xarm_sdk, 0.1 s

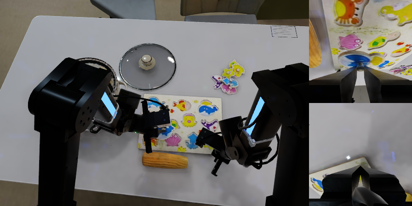R 239 -175 23, 29 10 -95, -81 55 -19, 0. L 298 14 76, 11 -67 -73, 99 8 7, 11. Camera -1 0 850, 46 5 -89, -1 -100 -6
right.set_servo_cartesian([239.1, -175.2, 22.8, -168.7, 13.7, -121.4])
right.set_gripper_position(0)
left.set_servo_cartesian([298.1, 13.6, 75.7, 174.4, 42.5, 91.1])
left.set_gripper_position(108)

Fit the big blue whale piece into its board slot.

right.set_servo_cartesian([225.6, -179.1, 17.4, -170.4, 11.6, -121.4])
left.set_servo_cartesian([321.9, -46.3, 71.9, 175.7, 41.1, 86.8])
left.set_gripper_position(0)
